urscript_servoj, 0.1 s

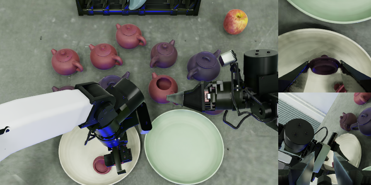R joints 11 92 48 7 -72 22, 310 -77 172, 6 98 -20, 50 -20 -84, 27. L joints -44 107 71 -46 3 32, 251 42 28, 3 -14 -99, -97 -23 1, 44. Camera -15 -3 724, 52 0 -85, 1 -100 1
servoj([0.1952, 1.6091, 0.8368, 0.1233, -1.2635, 0.3802]) # right
rq_move(176) # right
servoj([-0.7718, 1.8716, 1.2327, -0.8004, 0.0576, 0.5639]) # left
rq_move(126) # left

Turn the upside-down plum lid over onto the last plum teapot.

rq_move(178) # right
servoj([-0.7683, 1.8145, 1.1739, -0.7351, 0.0643, 0.5529]) # left
rq_move(255) # left
